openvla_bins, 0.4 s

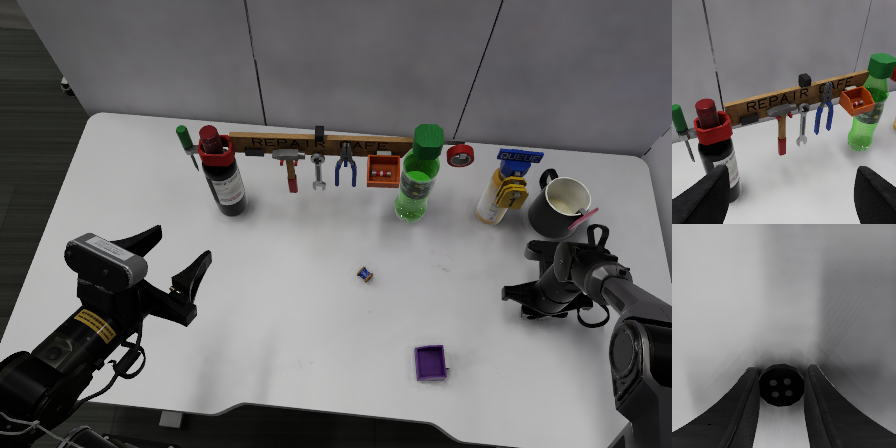R 353 154 960, 0 45 89, 99 13 -6, 23. L -193 31 654, 43 -59 68, 89 41 -21, 68. Camera 938, 0 -46 -89

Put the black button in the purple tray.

127 114 100 129 128 128 30 128 128 128 128 128 128 175
